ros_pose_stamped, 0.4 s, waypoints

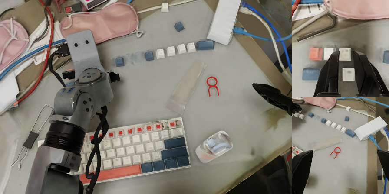R 244 -269 188, 72 35 -59, 41 -91 -5, 82. L 415 23 18, 60 -1 -80, -3 -100 -1, 18. Camera 118 -5 715, 27 -9 -96, -31 -95 0
right_pose: {position: {x: 0.2444, y: -0.2685, z: 0.1883}, orientation: {x: -0.875, y: -0.176, z: -0.437, w: 0.115}}
right_gripper: {position: 0.0818}
left_pose: {position: {x: 0.4146, y: 0.0233, z: 0.0184}, orientation: {x: 0.949, y: -0.015, z: 0.315, w: 0.000}}
left_gripper: {position: 0.0180}

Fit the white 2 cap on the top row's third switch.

right_pose: {position: {x: 0.2444, y: -0.2685, z: 0.1884}, orientation: {x: -0.875, y: -0.176, z: -0.437, w: 0.115}}
left_pose: {position: {x: 0.4134, y: 0.0243, z: 0.0162}, orientation: {x: 0.950, y: -0.014, z: 0.313, w: 0.000}}
left_gripper: {position: 0.0160}
